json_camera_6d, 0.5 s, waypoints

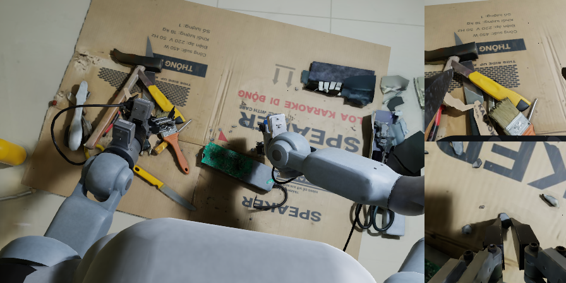R 166 13 1192, -4 -3 100, 99 -16 4, 11. L -149 -109 1025, 24 -62 75, 95 30 -5, 101. Camera 1176, 0 -22 -97
{"right": {"position": [0.166, 0.013, 1.192], "rotation": [-0.161, -0.986, -0.040, 0.986, -0.162, 0.037], "gripper": 0.011}, "left": {"position": [-0.149, -0.109, 1.025], "rotation": [0.198, -0.727, -0.657, 0.952, 0.303, -0.049], "gripper": 0.101}}

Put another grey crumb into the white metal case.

{"right": {"position": [0.176, 0.006, 1.158], "rotation": [-0.160, -0.986, -0.041, 0.986, -0.162, 0.038], "gripper": 0.000}, "left": {"position": [-0.149, -0.109, 1.025], "rotation": [0.198, -0.727, -0.657, 0.952, 0.303, -0.049], "gripper": 0.101}}
